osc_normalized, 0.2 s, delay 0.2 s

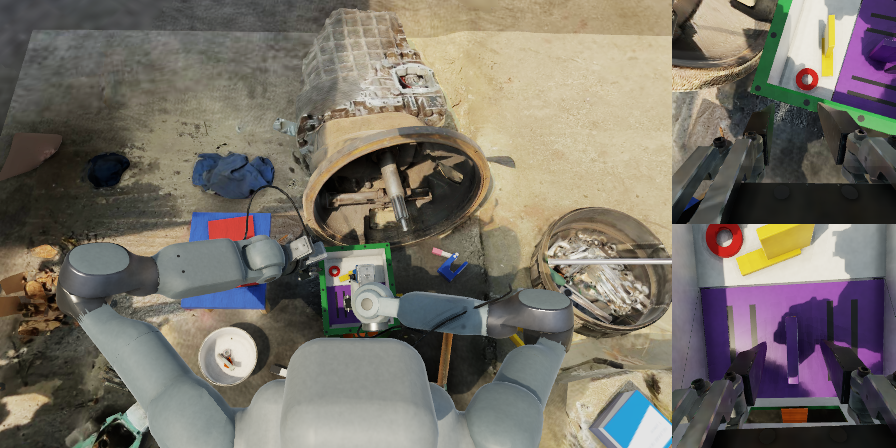R 363 -29 140, 25 8 -97, 10 -99 -5, 47. L 445 87 225, 27 -35 -90, -91 -39 -12, 37. Camera 7 17 1583, 38 1 -93, 2 -100 -1

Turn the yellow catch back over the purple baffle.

[-0.019, -0.005, 0.073, 0.000, 0.000, 0.000, 0.07, -0.004, -0.066, -0.023, -0.005, 0.016, 0.002, 0.27]
